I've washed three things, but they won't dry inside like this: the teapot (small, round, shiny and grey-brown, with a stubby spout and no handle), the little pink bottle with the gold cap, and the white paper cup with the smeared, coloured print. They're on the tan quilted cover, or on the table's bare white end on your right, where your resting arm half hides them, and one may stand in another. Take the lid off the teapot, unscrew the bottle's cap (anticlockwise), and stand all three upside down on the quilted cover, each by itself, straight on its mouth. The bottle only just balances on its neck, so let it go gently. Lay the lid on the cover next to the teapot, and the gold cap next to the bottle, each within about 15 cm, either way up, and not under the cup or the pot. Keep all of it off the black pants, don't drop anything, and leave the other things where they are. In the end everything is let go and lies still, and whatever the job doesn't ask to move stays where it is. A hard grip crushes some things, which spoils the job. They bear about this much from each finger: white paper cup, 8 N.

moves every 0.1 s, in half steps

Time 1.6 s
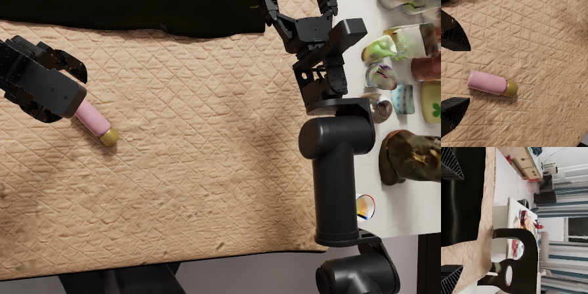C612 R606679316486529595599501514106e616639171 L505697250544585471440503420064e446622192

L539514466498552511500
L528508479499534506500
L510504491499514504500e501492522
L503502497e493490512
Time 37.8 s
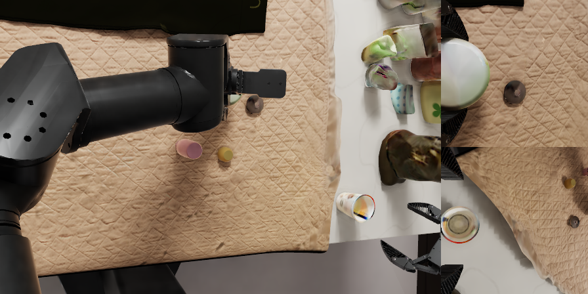C612 R678684180465587534571500571105e640593109 L584710257547588498495500400086e488609235

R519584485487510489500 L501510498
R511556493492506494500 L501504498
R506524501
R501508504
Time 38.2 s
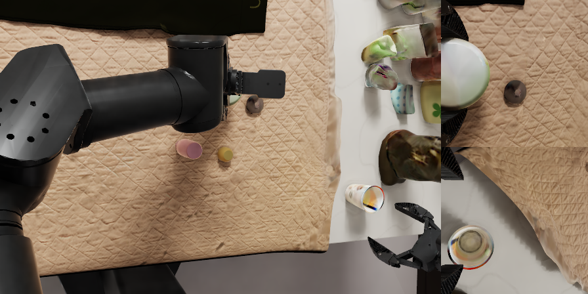C612 R680694178471590531573501568105e640596110 L584711257547588498495500400086e488609234

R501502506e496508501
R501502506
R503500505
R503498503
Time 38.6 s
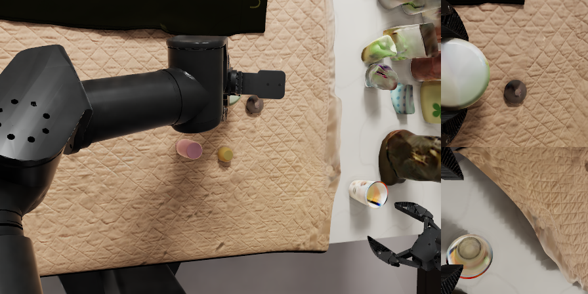C612 R680694178471590531574501568105e640597110 L584711257547588498495500400086e488609234

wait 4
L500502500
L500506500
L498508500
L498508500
